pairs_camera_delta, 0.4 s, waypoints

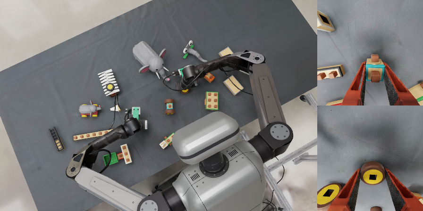R 141 -90 1309, -1 20 98, 97 -23 5, 51. L -109 99 1253, 1 2 100, 100 -1 -1, 31. Camera 1281, 0 -21 -98

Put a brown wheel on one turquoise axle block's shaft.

R: position x=-1 y=-2 z=-21 rotation rx=-0.3 ry=-0.8 rz=-0.6 grip=-12 | L: position x=+0 y=-3 z=-23 rotation rx=+4.2 ry=+0.5 rz=+1.3 grip=-12
